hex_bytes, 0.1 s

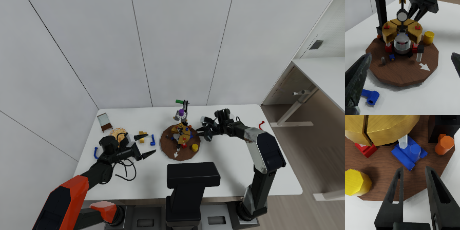R 127 742 449, -77 59 22, 29 1 96, 24. L -124 641 333, 86 19 47, 48 -1 -88, 91. Camera 831, -2 79 62, 100 2 0

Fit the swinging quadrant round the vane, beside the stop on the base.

800800800800800800BAA800800800800800800000
